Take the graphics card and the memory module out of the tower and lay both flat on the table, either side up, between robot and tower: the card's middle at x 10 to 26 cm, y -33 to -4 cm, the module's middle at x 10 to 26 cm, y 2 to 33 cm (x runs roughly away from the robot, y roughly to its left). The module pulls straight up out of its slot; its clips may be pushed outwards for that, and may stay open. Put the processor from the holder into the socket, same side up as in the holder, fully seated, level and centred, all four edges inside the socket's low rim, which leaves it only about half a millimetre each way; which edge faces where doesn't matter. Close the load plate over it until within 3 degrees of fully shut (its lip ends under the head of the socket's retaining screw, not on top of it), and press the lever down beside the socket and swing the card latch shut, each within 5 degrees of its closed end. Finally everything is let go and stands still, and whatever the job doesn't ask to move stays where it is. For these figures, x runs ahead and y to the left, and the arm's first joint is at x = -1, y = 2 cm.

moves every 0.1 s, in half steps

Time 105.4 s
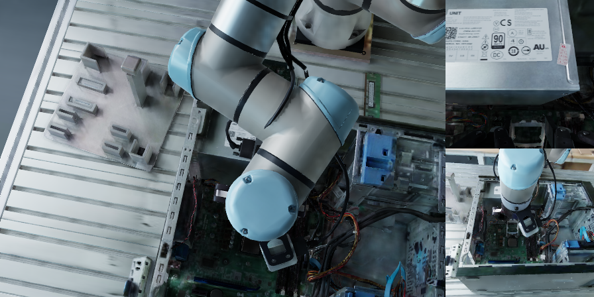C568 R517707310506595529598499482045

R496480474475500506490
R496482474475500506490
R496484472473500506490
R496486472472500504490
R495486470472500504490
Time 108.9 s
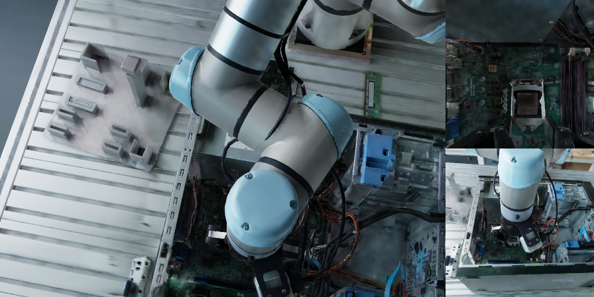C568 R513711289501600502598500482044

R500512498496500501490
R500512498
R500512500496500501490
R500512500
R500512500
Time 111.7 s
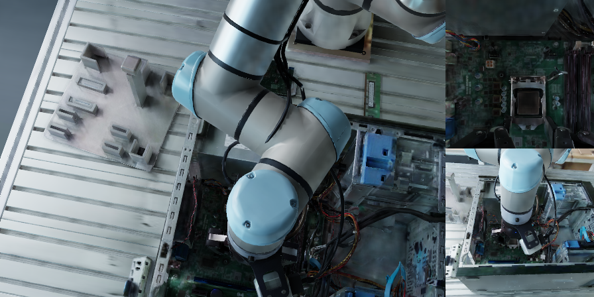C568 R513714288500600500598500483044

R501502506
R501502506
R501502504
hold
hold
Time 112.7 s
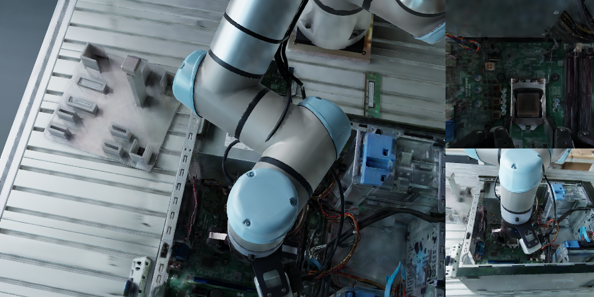C568 R513715289500600500598500482048

R500500500500500500508
hold
hold
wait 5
R500490500
R500480500
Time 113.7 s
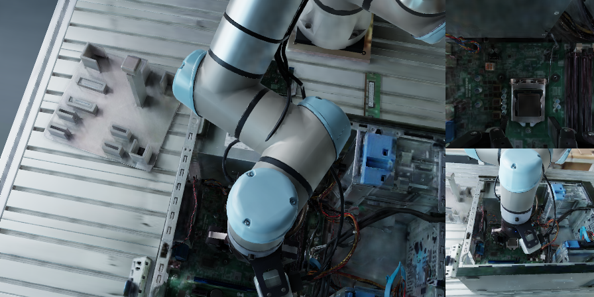C568 R513715289500600500598500482052

R500472502
R502468501
R505470505500500500485
R508474506502500500485
R510478508502500500475
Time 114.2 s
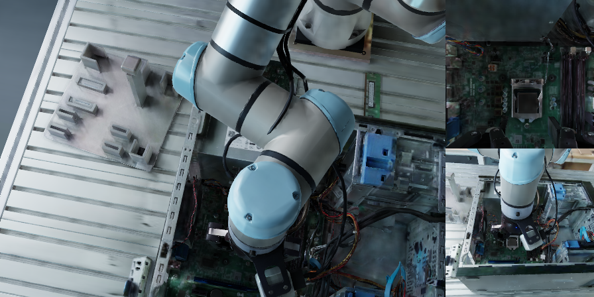C568 R513710289500600500598500482046

R512480509502500500475
R513482511500502500477
R513482511500502500479
R510488510500500500488
R508494508500500498489
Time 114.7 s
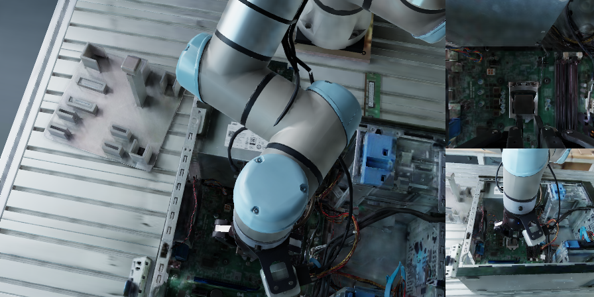C568 R515708290500600500598500482017

R506498507
R505500505
R503500503
hold
hold
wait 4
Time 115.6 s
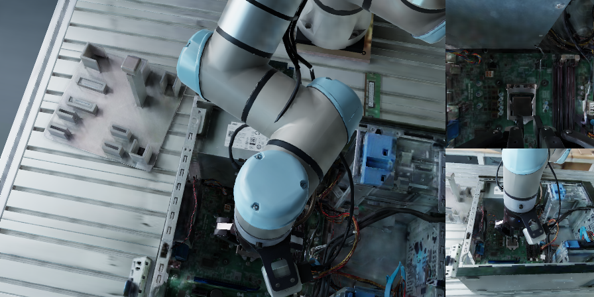C568 R515707291501600500598499482016

hold
R516510533512500499500
R547524598534500494500
R563528631544500494500
R558524616537500493500
R542516585528500496500
R523508548516500498500
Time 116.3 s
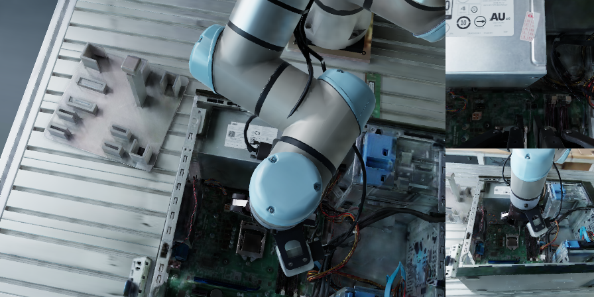C568 R522711305504599516598499482016

R514504524508500498500
R507502511
R503500505
hold
hold
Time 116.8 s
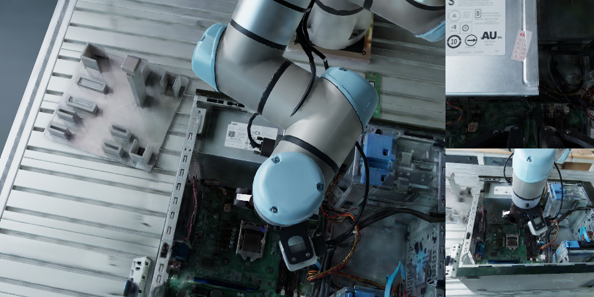C568 R523711308504598519598499482016

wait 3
R500504498
R500506498
R500508500
R500510502
R500512502
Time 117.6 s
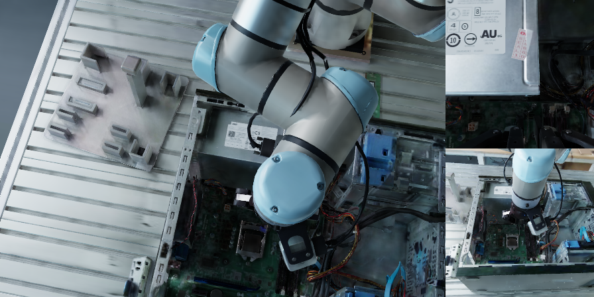C568 R523711307504598519598499482016

R500512502
R500510502
R500510502
R500510502
R500510502
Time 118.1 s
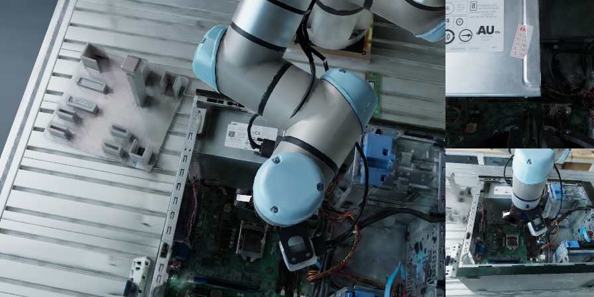C568 R523713308504598519598499482016

R500510502
R500510502
R500512502
R501512504
R500510502
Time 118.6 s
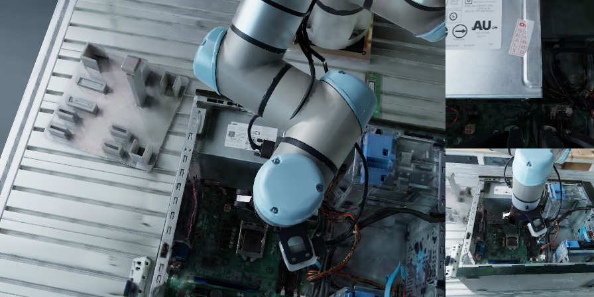C568 R524714308504598519598499482016

R500508502
R500506502
R500504502
hold
R500502502500500500484
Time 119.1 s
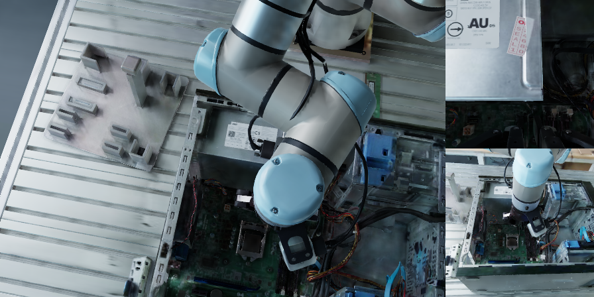C568 R524714308504598519598499482016

R498502500500500500484
R498502500500500500484
hold
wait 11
R499494496506500501498
R499488494514500499498
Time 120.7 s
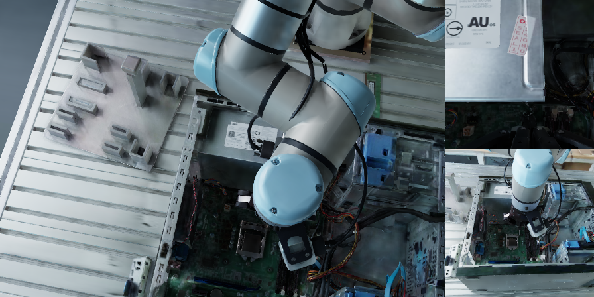C568 R524715308504598519598499482003

R498482490520500497498
R497478488524498497498
R496474484526498496498
R495474481526498496498
R495474479526500496498
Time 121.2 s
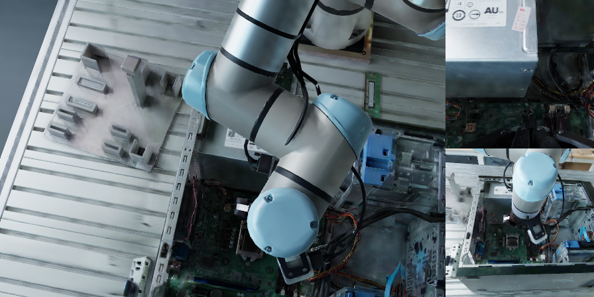C568 R523712307506595530598499482002

R495476477526500496498
R494478475526500496498
R494480475526500496498
R494482473526498496498
R493486471526498496498
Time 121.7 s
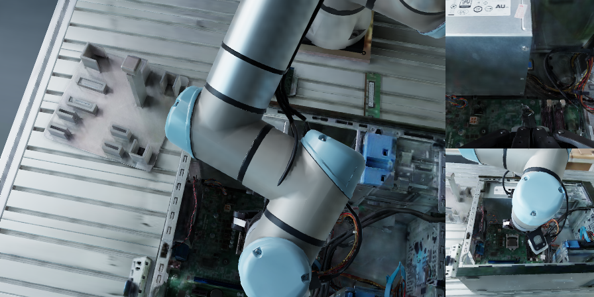C568 R523710304509589544598499482002

R493488471526498496498
R493490469526500496498
R494492475520500497498
R495494481512500499498
R497496486506500501514
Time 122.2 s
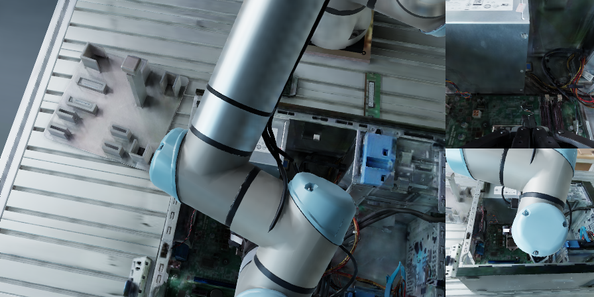C568 R522709300511583554598499482002

R498496492502500501513
R499498494500498502513
R499498496500498502513
hold
hold
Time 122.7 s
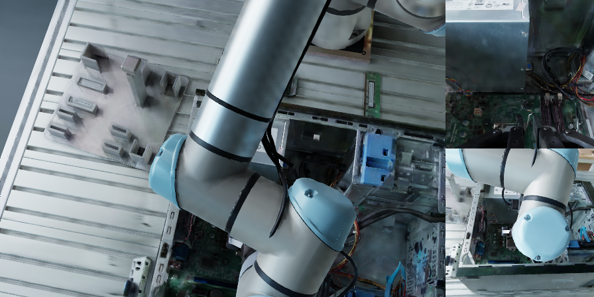C568 R522708299510583555598500482015

hold
hold
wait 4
R499498504494502499513
R497496507488502501513
R500492516480502503513
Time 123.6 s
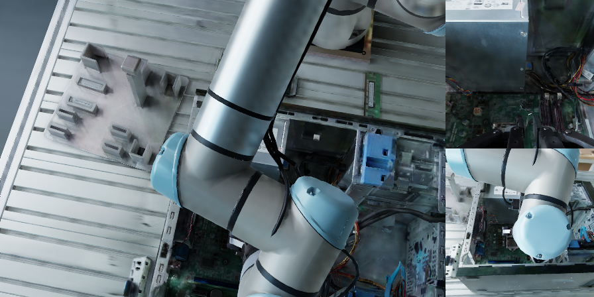C568 R522708300510584554598500482021

R502486524474500504513
R503482532470500505500
R506480536466500506500
R507478539466500506500
R508478541464500506500
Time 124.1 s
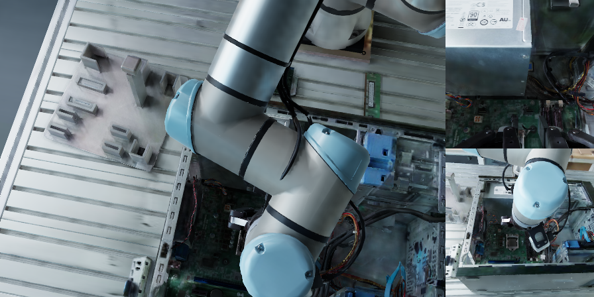C568 R523706304508591540598499482028

R507478539466500506500
R507480537468500505500
R504484528477500505500
R502490518484500504500
R504494509490500502486
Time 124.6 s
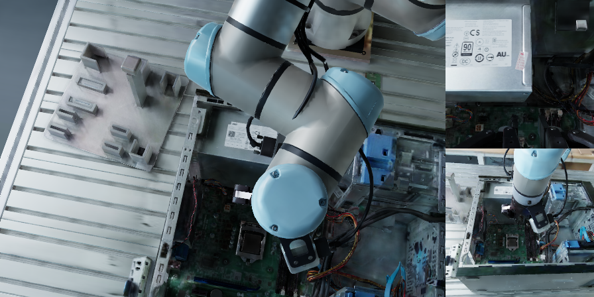C568 R524703309505596527598500482028

R505496505494500501486
R507498503498500500472
R508498500498500500472
R506500501500500500485
R506500501500500500486
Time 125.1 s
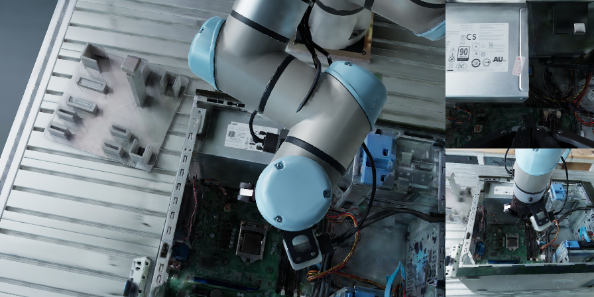C568 R524703309505597526598500482001

R502496489496500501500
R499492478492500502500
R497490476492500502500
R494490466488500503500
R493490461484500502500
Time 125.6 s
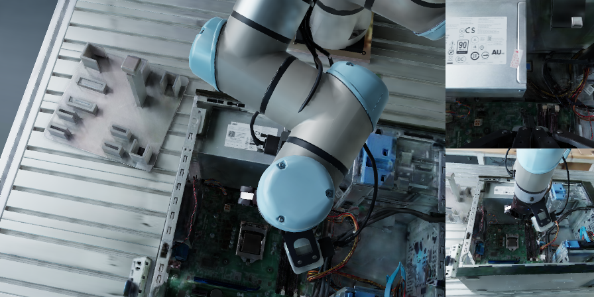C568 R524702306504597523598500482000

R494492466486500501500
R493496463484500502500
R493498461482500504500
R492500467484500504500
R494506464484502504500
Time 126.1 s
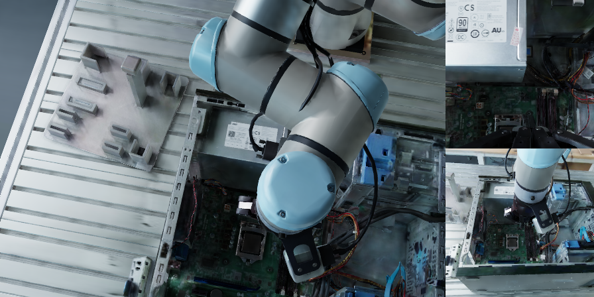C568 R523702301503599516598500482000

R493510463484500504500
R495510468486500501500
R495516468486500501500
R494518466486500501500
R496516472490500502500
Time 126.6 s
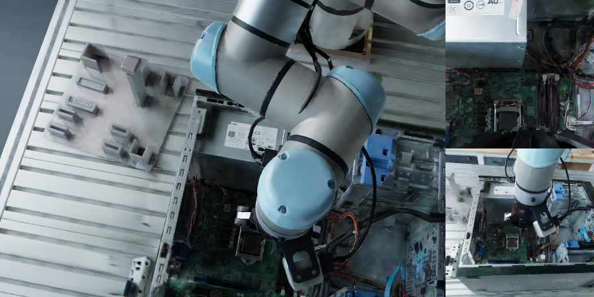C568 R522703295502600507598500482000

R495520470490500502500
R495522470490500502500
R496520474492500502500
R497522476492500502500
R497524478494500501500
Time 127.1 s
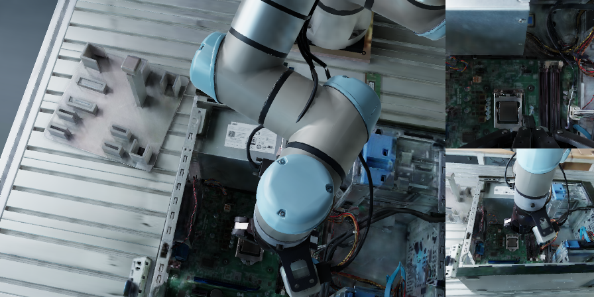C568 R521706291500600503598500482000

R497524478494500499500
R498520484
R499520486
R500520490
R500522490
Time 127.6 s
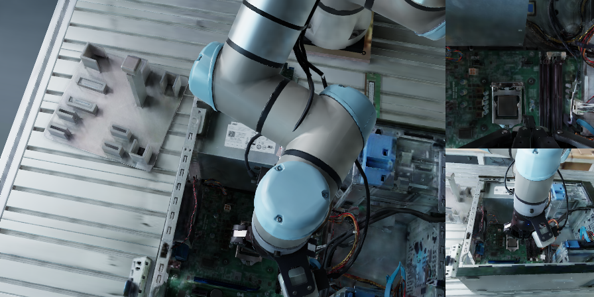C568 R521709289501600500598499482000

R500522492
R500520492
R501518494
R501516494
R499516494
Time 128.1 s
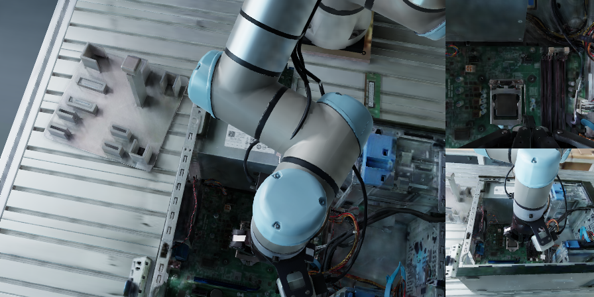C568 R521712288501600500598499482000

R499514496
R499514496
R501512496
R501510496
R501510498
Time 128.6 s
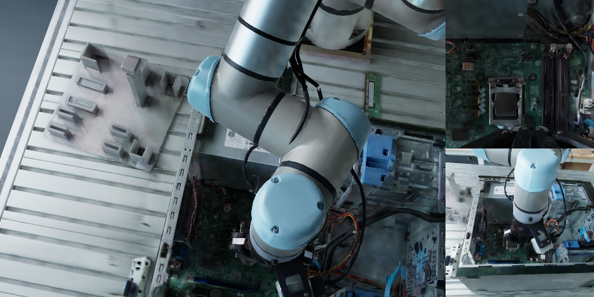C568 R520714287501600500598499482000

R501508498
R501508498
R501508498
R502510500
R500510500
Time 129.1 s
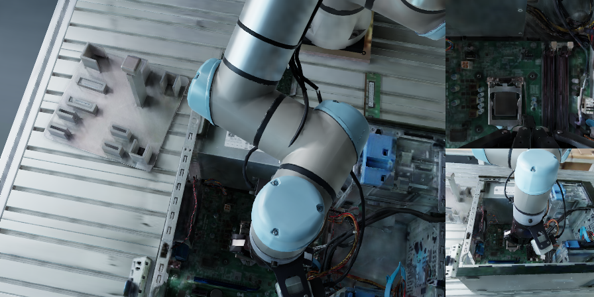C568 R520715287501600500598499482000

R500508500
R502508500
R502508500
R502508500
R502508501
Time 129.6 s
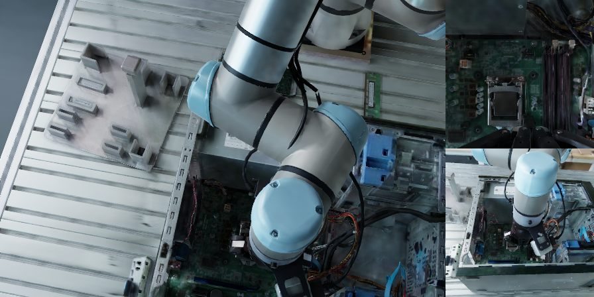C568 R520716286501600500598499482000

R502508501
R500506502
R500504502
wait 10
R502490501
R502478501
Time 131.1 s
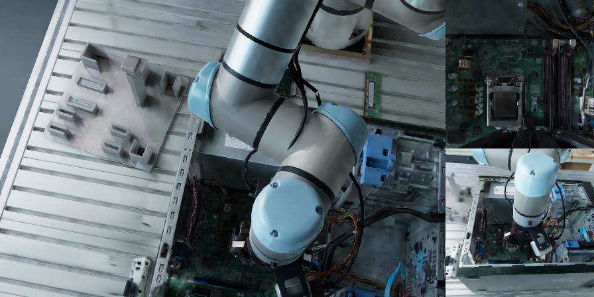C568 R521717286501600500598499482000

R502466501
R500464500
R500470498
R500478498
R500486498
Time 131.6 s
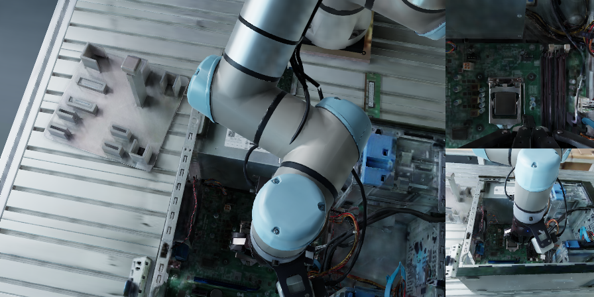C568 R521713287501600501598499482000

R500490498
R500494498
R500494498
R500496498
hold
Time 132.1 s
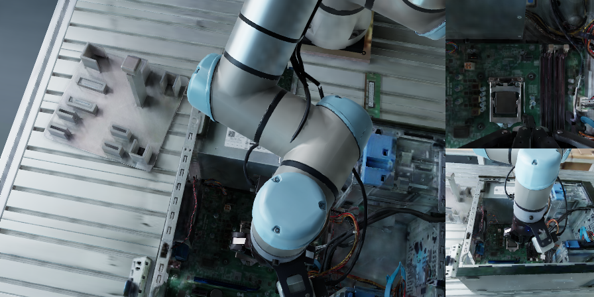C568 R521712287501600500598499482000

hold
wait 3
R495490497
R483460490500500498500
R467416481499500494500
R449362475500500490500
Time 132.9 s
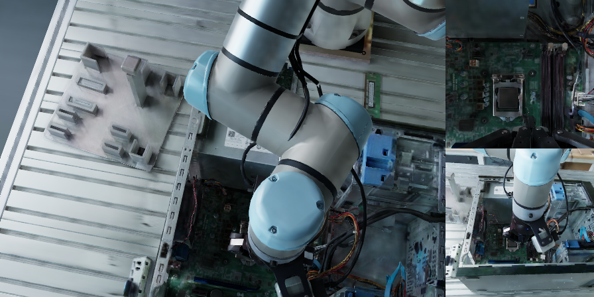C568 R519707285502600500598498482000

R437312478499500486500
R433272487498500484500
R438248500496500482500
R456302506497500486500
R467308518497502486500
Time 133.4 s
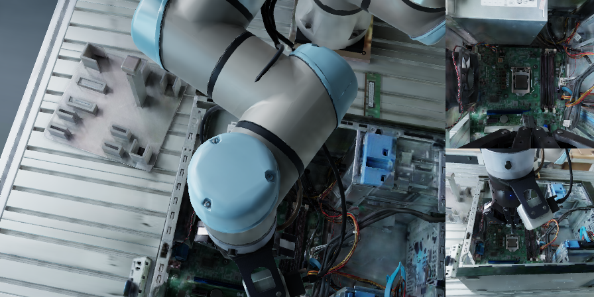C568 R510676283509600499598490483000

R479330523497502488500
R485360524498502490500
R490400519499500494500
R495438513
R496468509
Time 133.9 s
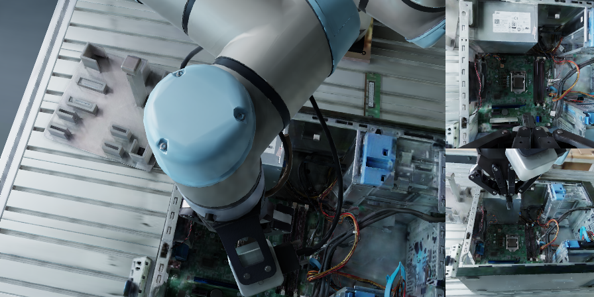C568 R508658286514599498597486482000

R497484505
R497494503
R499496502
R498500500
R498500500
R480510494501500496500
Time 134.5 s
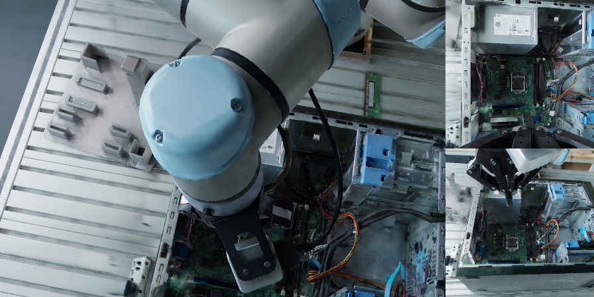C568 R508656286514599498597486483000

R432536483500500484500
R366576469501498469500
R299618464497498453500
R325604473497498460500
R299626483492500455500
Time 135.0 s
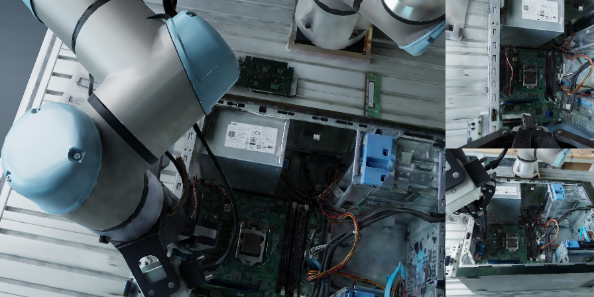C568 R489666282529596498594471483000

R300632497488502456500
R322620504487504460500
R370592505489504472500
R419560506494502481500
R458534504496502491500
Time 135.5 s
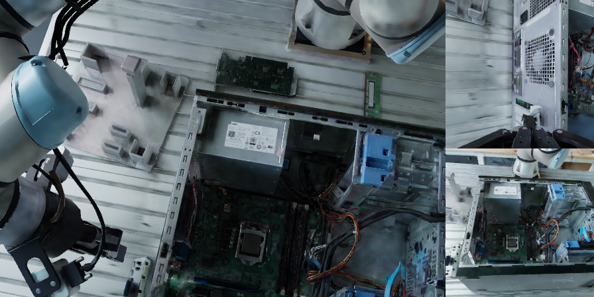C568 R466680282545589492588455484000

R480520503
R492512500
R496508499
R500506498
hold
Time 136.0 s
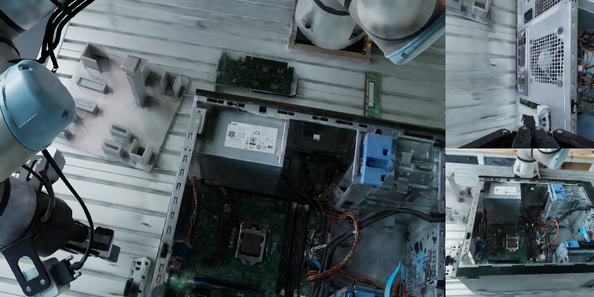C568 R464683282546588491587453484000

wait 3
R508510500
R514520499
R516524498
R520522497
R524520497
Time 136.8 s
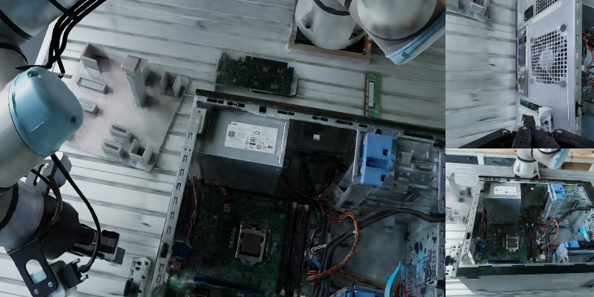C568 R465685282546588491587453484000

R521514495
R521500495
R523490495
R526482496
R528480496
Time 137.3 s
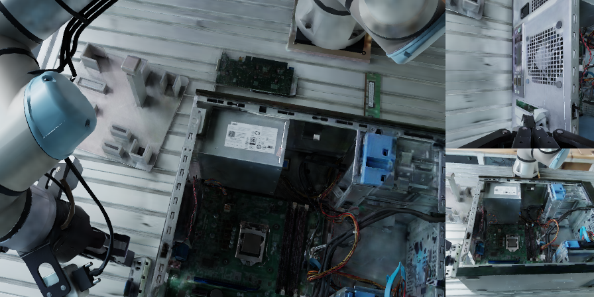C568 R468686281546588491587453484000

R528482496
R528486496
R524488497
R520490497
R514492497
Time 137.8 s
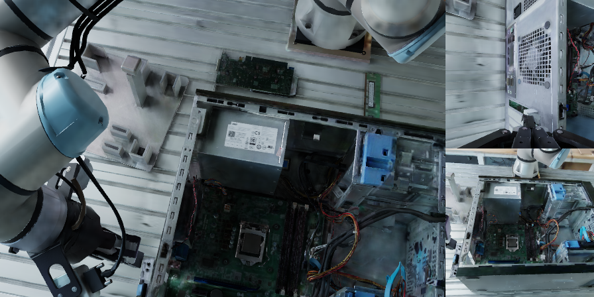C568 R472685281547588491587453484000

R512494497
R512494497
R512496497
R512496497
R510496498
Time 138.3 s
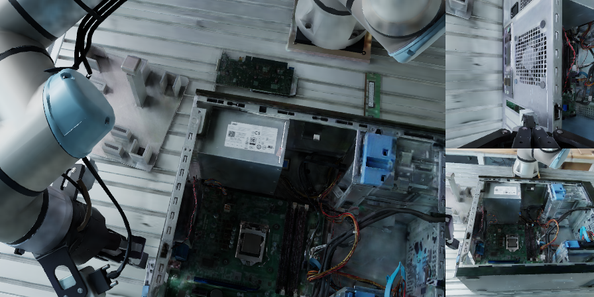C568 R474685281547588491587453484000

R508496498
R508496498
R508496498
R508498498
R508498498
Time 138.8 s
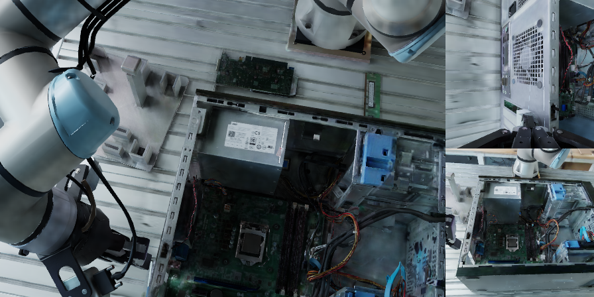C568 R475684280546588491587453484000

R506498499
R506498501
R506498501
R508500500
R508500498
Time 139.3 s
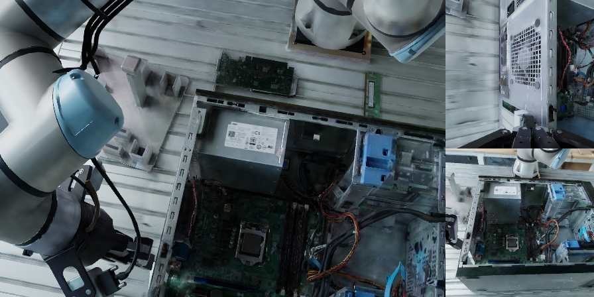C568 R476685280546588491587453484000

R508500498
R504498499
R504498499
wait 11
R492492502
R482486504
R473480506
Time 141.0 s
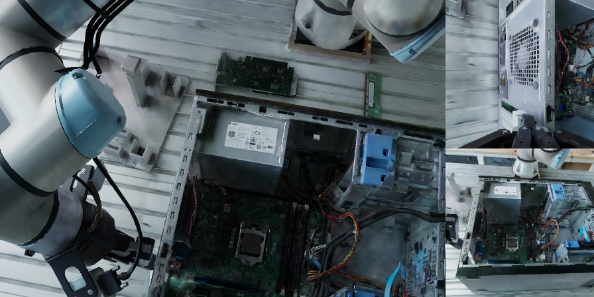C568 R476684280546588491587453484000

R468482505
R467478508502500500540
R468474505502500500540
R469468507502500500540
R469464507500500500540
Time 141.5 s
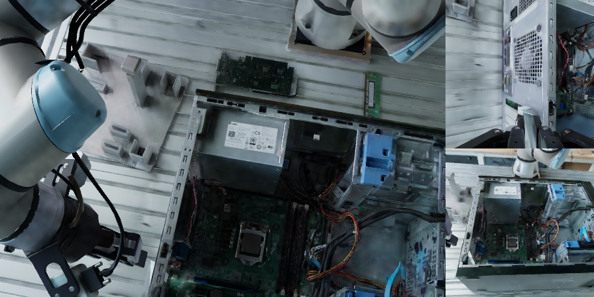C568 R472680281547588492587453484021

R471466507500500500540
R471466507500500500540
R471464507500500500540
R473468506500500500540
R479476505500500500535
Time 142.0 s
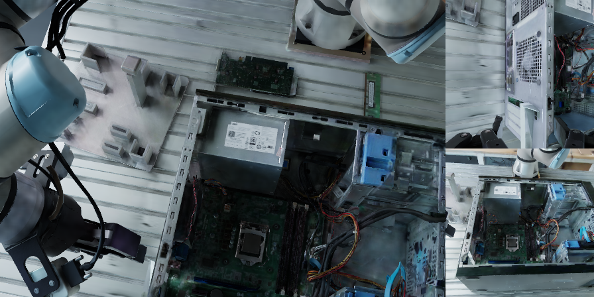C568 R468675281547588491587453484073

R484484504500500500521
R490492502500500500509
R494496501500500500507
R496498501
hold
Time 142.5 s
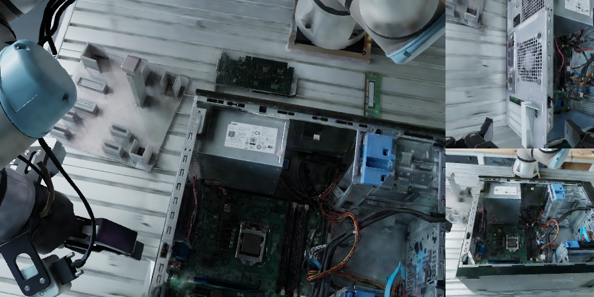C568 R467673282547588491587453484088

hold
hold
hold
hold
hold
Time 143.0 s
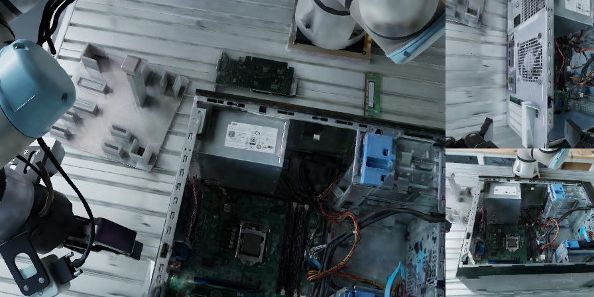C568 R466673282546588491587453484088

hold
hold
hold
hold
hold
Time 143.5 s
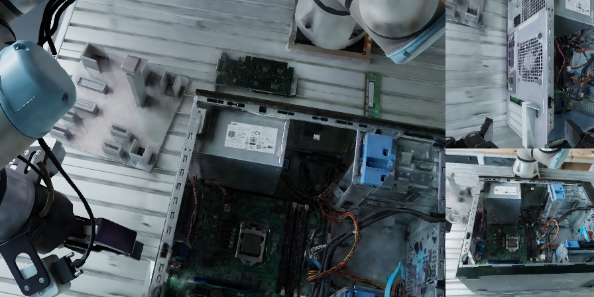C568 R467674282547588491587453484088

hold
hold
hold
